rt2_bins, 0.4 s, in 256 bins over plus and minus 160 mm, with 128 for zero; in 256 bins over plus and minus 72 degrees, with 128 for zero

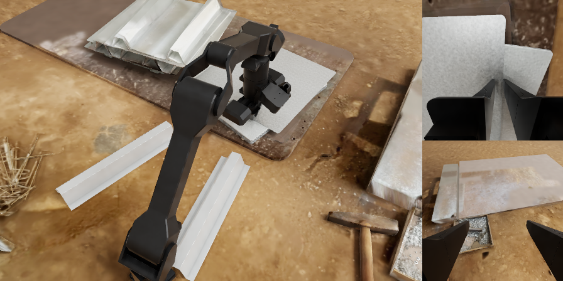R 351 -257 294, 77 -3 -64, -2 -100 2, 86. L 452 371 40, 7 0 -100, -100 -5 -8, 12. Camera -114 -11 723, 47 44 -76, 68 -73 0

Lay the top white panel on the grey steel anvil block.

0 128 128 128 128 128 128 0 136 116 128 128 128 128 221
